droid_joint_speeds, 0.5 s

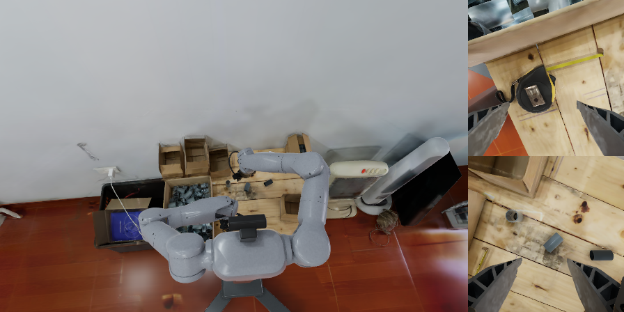R joints 3 -71 -35 -83 149 36 -41, 436 -39 165, 9 3 -100, 38 -92 1, 53. L joints 48 -51 -3 -116 -148 -59 73, 233 62 99, 2 1 -100, 95 -31 2, 78. Camera -115 48 1461, 47 -3 -88, -7 -100 -1

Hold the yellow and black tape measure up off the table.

[0.00, 0.00, 0.00, 0.00, 0.00, 0.00, 0.00, 0.34, 0.08, -0.02, -0.04, 0.02, 0.07, 0.00, 0.02, 0.00]
